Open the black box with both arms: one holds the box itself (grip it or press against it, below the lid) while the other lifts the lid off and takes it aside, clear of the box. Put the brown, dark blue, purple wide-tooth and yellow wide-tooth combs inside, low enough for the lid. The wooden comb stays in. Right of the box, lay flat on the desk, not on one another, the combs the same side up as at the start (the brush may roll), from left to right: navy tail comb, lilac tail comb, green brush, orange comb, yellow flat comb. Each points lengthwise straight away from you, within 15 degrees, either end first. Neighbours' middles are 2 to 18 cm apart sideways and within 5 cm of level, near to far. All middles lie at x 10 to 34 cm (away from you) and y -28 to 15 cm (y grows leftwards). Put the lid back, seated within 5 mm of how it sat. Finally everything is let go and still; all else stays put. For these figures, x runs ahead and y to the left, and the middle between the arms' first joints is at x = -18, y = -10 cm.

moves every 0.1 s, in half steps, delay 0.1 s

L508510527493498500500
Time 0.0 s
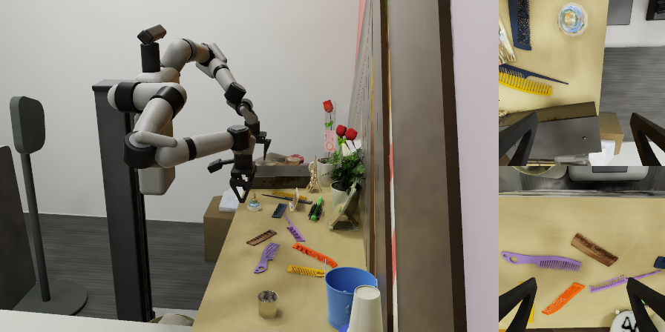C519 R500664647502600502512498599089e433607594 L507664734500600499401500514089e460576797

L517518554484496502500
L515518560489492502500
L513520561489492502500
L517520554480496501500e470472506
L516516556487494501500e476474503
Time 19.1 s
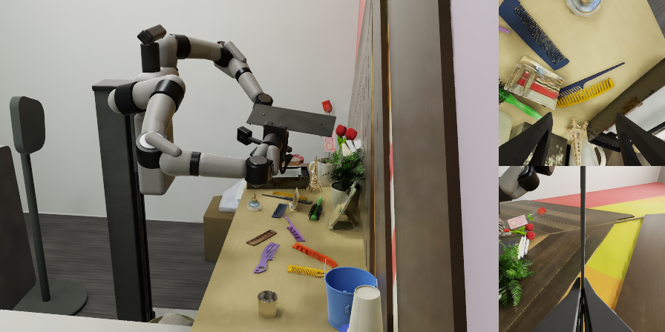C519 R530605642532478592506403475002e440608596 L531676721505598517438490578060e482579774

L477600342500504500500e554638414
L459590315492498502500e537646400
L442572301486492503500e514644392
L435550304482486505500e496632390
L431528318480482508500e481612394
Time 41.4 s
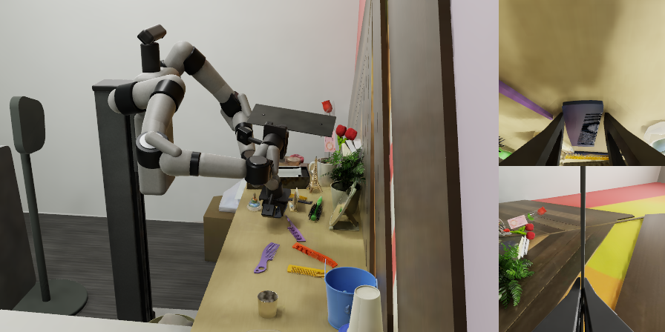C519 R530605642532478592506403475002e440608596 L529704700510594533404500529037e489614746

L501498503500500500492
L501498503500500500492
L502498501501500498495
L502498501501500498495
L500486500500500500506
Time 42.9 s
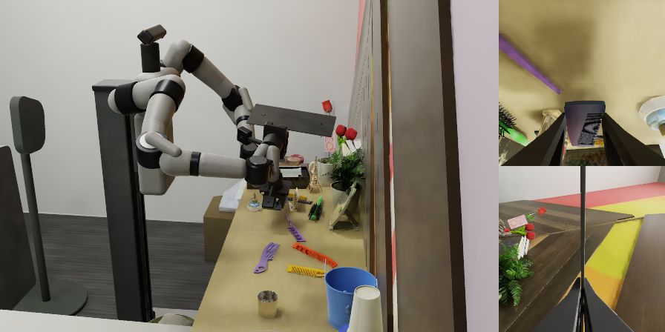C519 R530605642532478592506403475002e440608596 L530696699511594533405501530034e491608749

hold
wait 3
L496470517500514500500
L494440534500528500500
L502424552501534498500
L508422560502532497500
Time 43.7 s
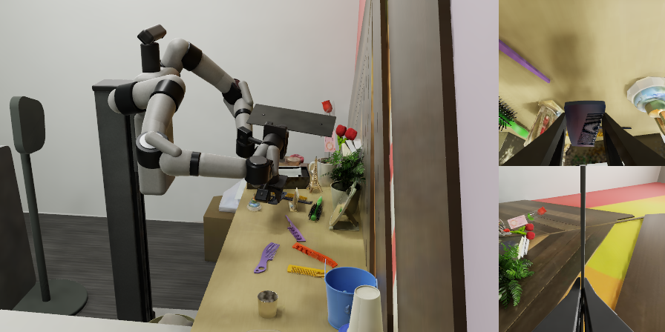C519 R530605642532478592506403475002e440608596 L527687704515594530410500544034e490601757

L500442565502534497500
L499456567501536496500
L502474552499524497500
L503488554499522497500
L499496559498528496500
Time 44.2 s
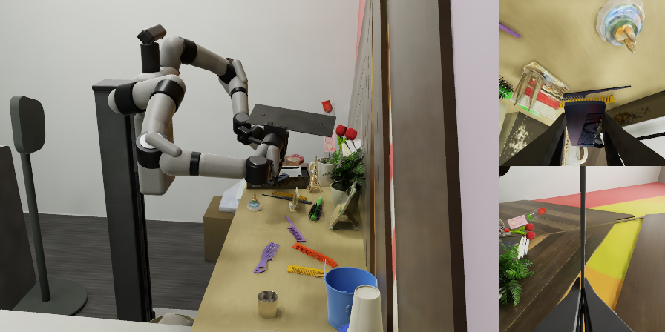C519 R530605642532478592506403475002e440608596 L525678717521594526424499565034e484586774

L497500555499522497500
L503500562501520496500
L500500558498530496500
L496500553499522497500
L498502561502520497500
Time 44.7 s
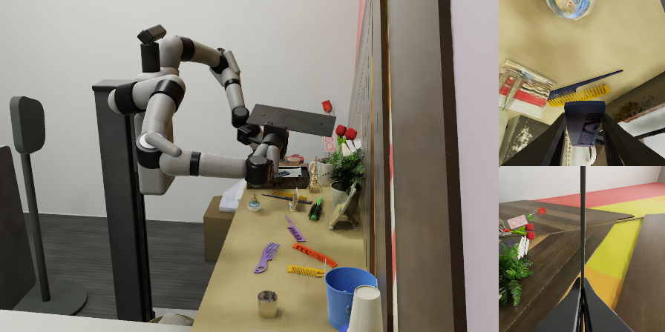C519 R530605642532478592506403475002e440608596 L522680734525594522437498578034e475579785

L499500557498530496500
L498502554499522497500
L501500560501520496500
L499502559499528497500
L498502558501522498500
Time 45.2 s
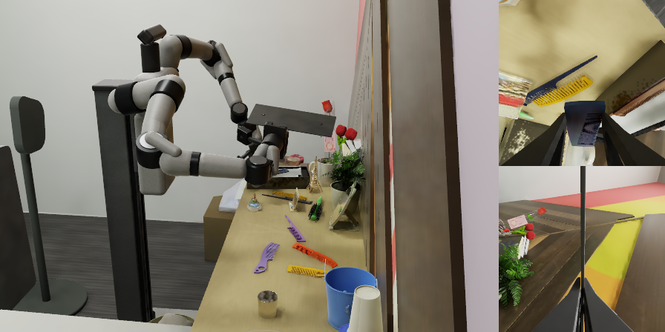C519 R530605642532478592506403475002e440608596 L519681745530594514458500591034e466573790

L500502565501520498500
L498502561499528497500
L496502557499522497500
L494504563501520498500
L495502562498528499500
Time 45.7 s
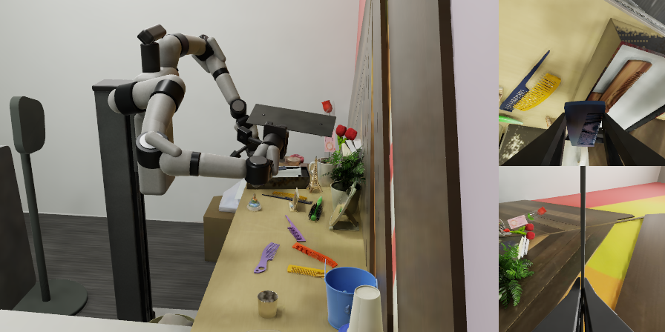C519 R530605642532478592506403475002e440608596 L517683759533594509475500597034e458568794

L495504554500522500500
L494508563501520498500
L491510561498528499500
L489510553500522500500
L493532543502514501500
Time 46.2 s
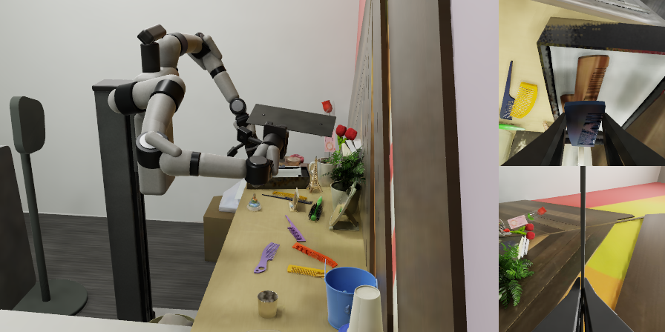C519 R530605642532478592506403475002e440608596 L515685774535594502494500600034e456567795

L494554527500514500500
L493550517499510502500
L494532501499506502500
L502520497
L505512496498504499514
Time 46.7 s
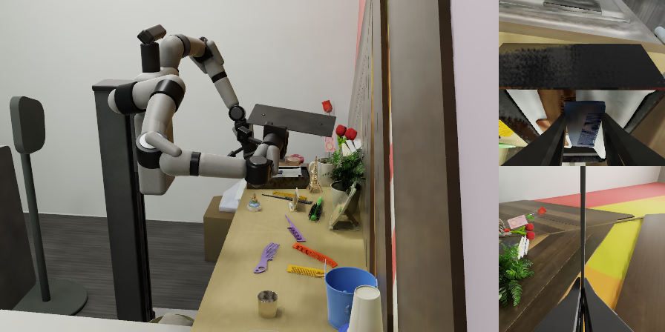C519 R530605642532478592506403475002e440608596 L515693778534594501499499600034e458571795

L499506497499502502512
L504500498500502500508
L504500498
L504500498
hold
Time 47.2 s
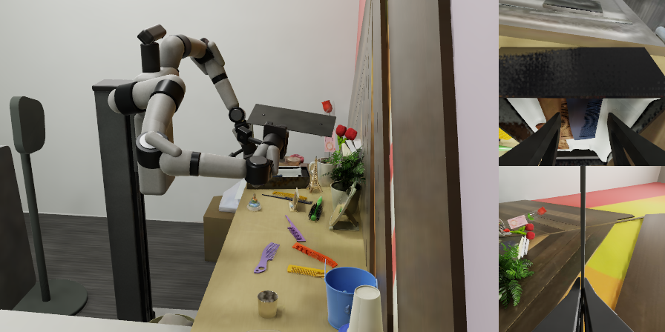C519 R530605642532478592506403475002e440608596 L514694778534594500500500600044e458571795

L504488501
L503478499
L502452501
L500432500
L499422504
L499422504
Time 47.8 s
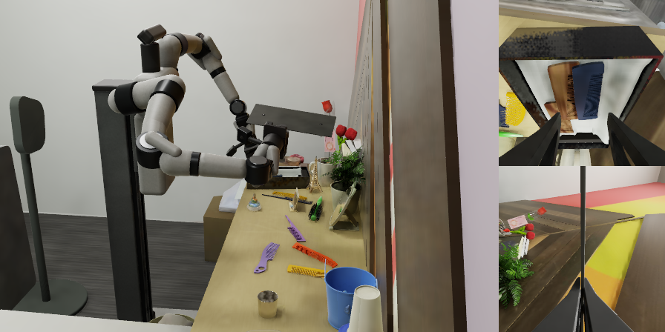C519 R530605642532478592506403475002e440608596 L515683777534594499502500600044e453565795

L497424505
L497424505
L495454504
L498482503
L493502500
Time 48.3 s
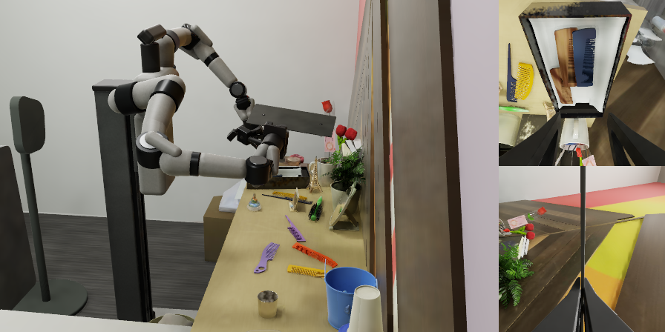C519 R530605642532478592506403475002e440608596 L516669778535594500501499600044e444558795

L492502497
L492502497
L492502497
L494502501
L496502502
hold
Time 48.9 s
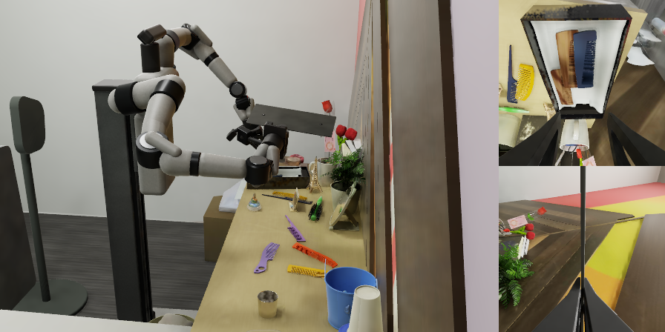C519 R530605642532478592506403475002e440608596 L515669777535594500501500600044e445559795

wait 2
L507504497501504503500e511504498
L525514488506516509500e542514494
L552528472512528515500e582530484
L575538444513540520500e614548472
L577552416511544527500e628566458
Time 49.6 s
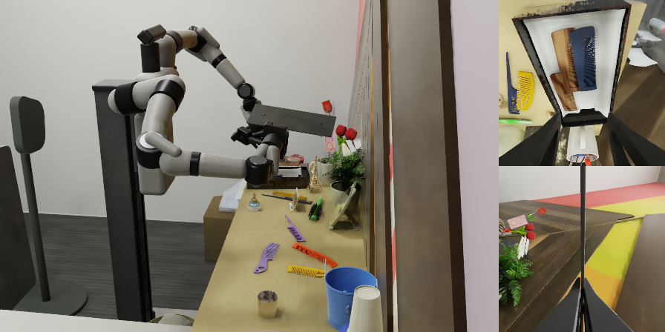C519 R530605642532478592506403475002e440608596 L521672775526596502513494599044e454562793

L568560394506540528500e624582445
L551564375501534527500e611590437
L530560381497528527500e589588437
L514548399496520524500e565574445
L503530433495510516500e536548464
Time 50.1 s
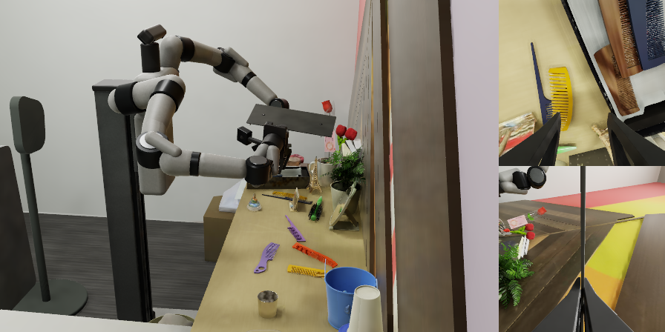C519 R530605642532478592506403475002e440608596 L535686749503600502543496590044e480580781

L501514469497504505500e515522484
L502504497
L504500501
L504500501
L504500501
L504500501
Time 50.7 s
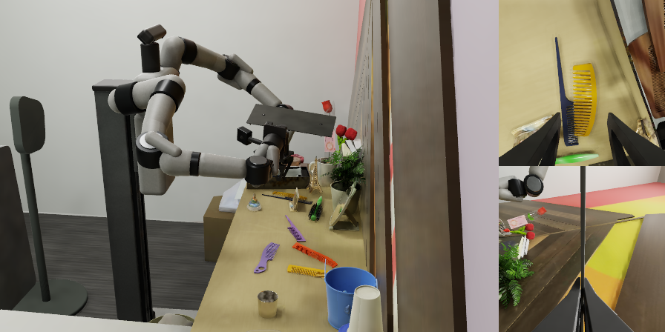C519 R530605642532478592506403475002e440608596 L535687746501600501545498589044e483585777

L503500499
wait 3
L500528500
L502554501
L496574499
L492574487
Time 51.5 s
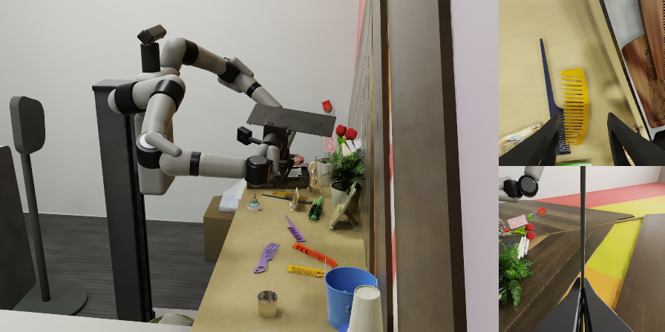C519 R530605642532478592506403475002e440608596 L535696748501600502544498590044e484589776

L498552489
L498534492
L503520492
L504512493
L503506492500500500495
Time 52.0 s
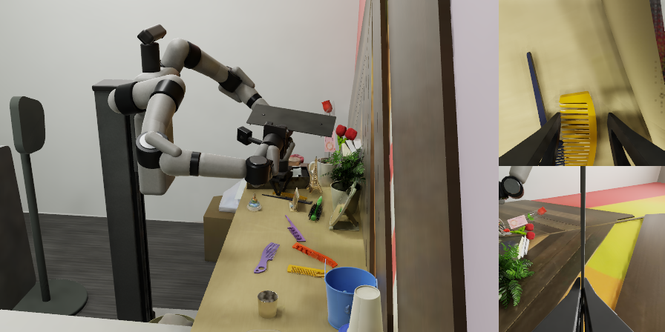C519 R530605642532478592506403475002e440608596 L535704747501600502544498590044e485596774

L502504494500500500495
L502502494500500500492
L499502497500500500492
L499502497500500500492
L500502500500500500492
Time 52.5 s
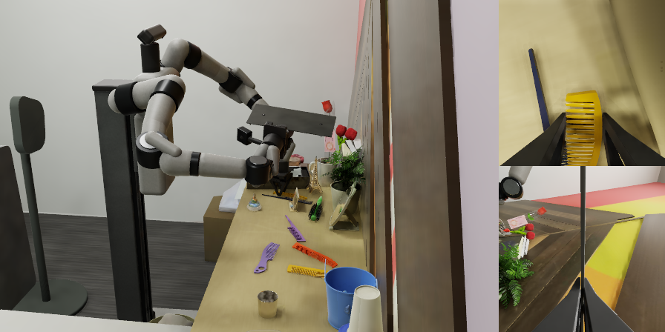C519 R530605642532478592506403475002e440608596 L535704747500600501544499590033e485596773

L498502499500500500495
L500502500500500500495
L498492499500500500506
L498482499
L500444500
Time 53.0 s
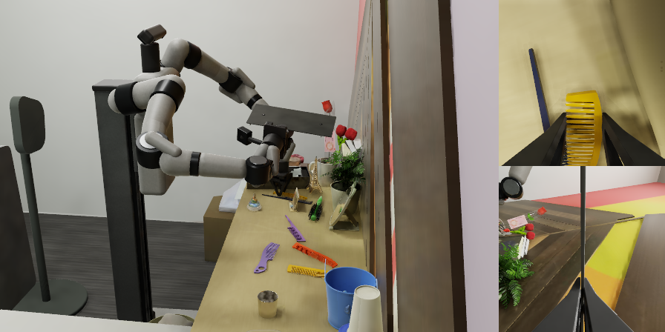C519 R530605642532478592506403475002e440608596 L535704746500600501544499590033e485594774

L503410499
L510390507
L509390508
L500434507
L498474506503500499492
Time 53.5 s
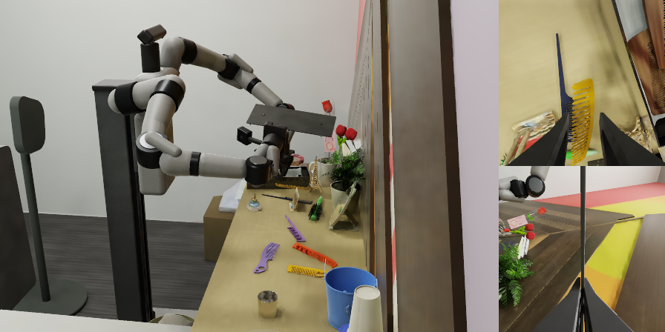C519 R530605642532478592506403475002e440608596 L536683745502600500544499590028e483584777

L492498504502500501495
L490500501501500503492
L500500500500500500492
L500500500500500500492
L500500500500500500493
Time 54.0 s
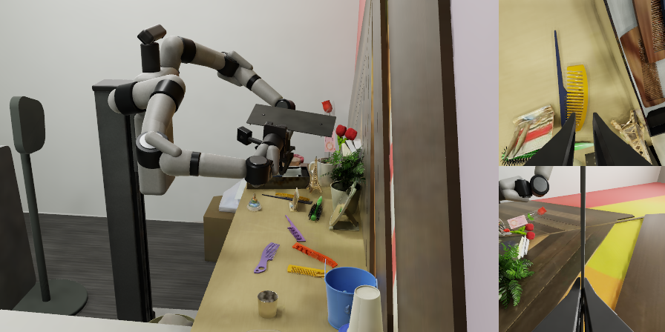C519 R530605642532478592506403475002e440608596 L536683746501600501543499590014e483582778

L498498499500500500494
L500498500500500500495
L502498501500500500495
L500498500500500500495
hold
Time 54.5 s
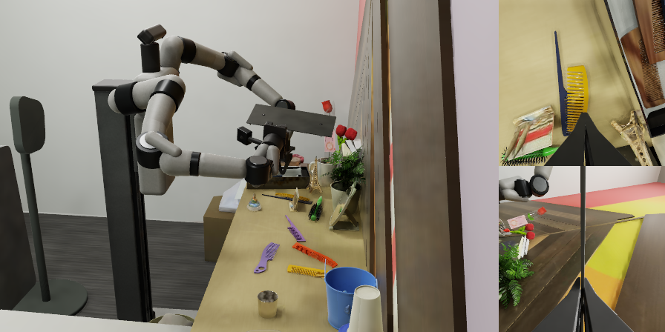C519 R530605642532478592506403475002e440608596 L536683746501600501543499590000e483582778

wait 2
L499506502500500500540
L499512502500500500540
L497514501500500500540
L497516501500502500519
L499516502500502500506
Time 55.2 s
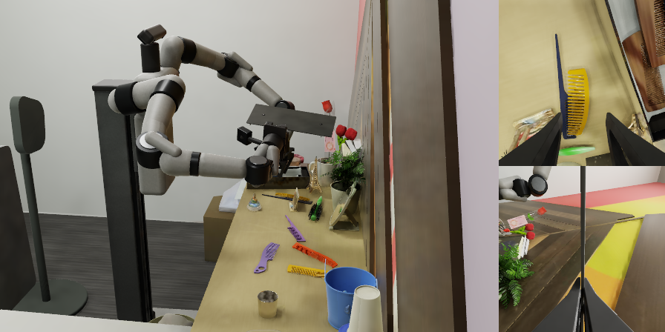C519 R530605642532478592506403475002e440608596 L535685746501600501544498590046e483583778

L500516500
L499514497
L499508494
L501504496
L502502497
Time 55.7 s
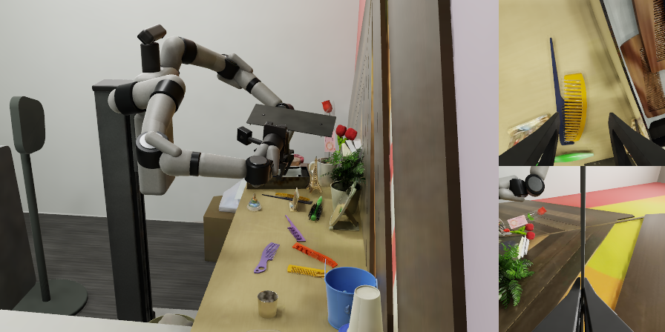C519 R530605642532478592506403475002e440608596 L535687747501600502544498590046e483584778

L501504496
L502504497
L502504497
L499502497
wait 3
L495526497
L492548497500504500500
